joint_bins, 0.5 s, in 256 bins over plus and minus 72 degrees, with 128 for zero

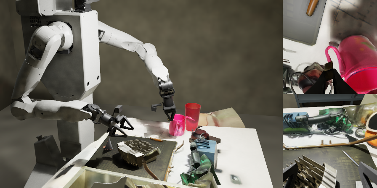R joints 30 -4 -2 126 -5 -27 -1, 447 -247 199, 93 0 -36, 0 -100 1, 89. L joints 59 39 -85 -93 -37 -8 77, 572 112 135, 14 9 -99, -39 92 3, 11. Camera 997 -1600 931, -31 88 -34, 94 34 0

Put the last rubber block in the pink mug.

128 128 128 128 128 128 128 252 122 138 136 132 129 164 129 0
